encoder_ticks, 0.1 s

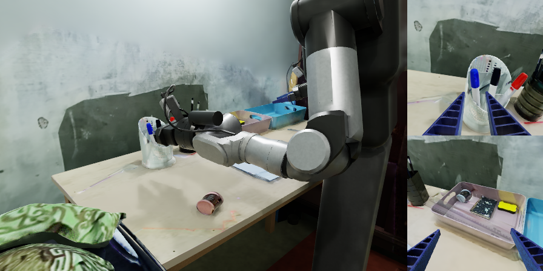R joints 43 -54 -7 -133 -23 3 -65, 331 -327 173, 92 23 -32, 24 -97 -3, 103. L joints 7 23 -3 -110 41 11 98, 480 240 155, 97 -22 -12, -19 -96 19, 33. Camera -187 873 435, 58 -75 -32, -80 -60 -1
2535,1429,1968,537,1785,2084,1312,103,2126,2309,2014,791,2510,2177,3161,33

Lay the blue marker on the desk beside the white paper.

2535,1429,1968,537,1785,2084,1312,103,2120,2337,1990,818,2530,2131,3162,32
